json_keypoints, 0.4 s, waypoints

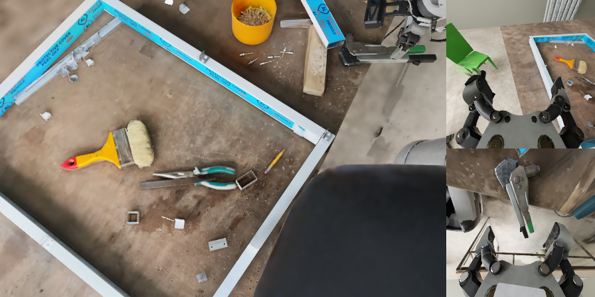R 108 -686 107, 16 -8 -98, 26 -96 12, 110. L 457 338 259, 92 -27 -27, -27 -96 4, 121. Camera 211 25 945, 15 -28 -95, -88 -48 0
{"right": {"points": [88.7, -675.6, 225.5, 90.9, -623.5, 99.4, 124.4, -747.7, 115.4]}, "left": {"points": [346.3, 370.9, 292.4, 437.9, 270.7, 262.2, 476.1, 406.0, 256.7]}}

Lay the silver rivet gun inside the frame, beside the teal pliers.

{"right": {"points": [102.6, -690.5, 137.2, 108.9, -648.2, 16.9, 140.0, -729.9, 21.6]}}
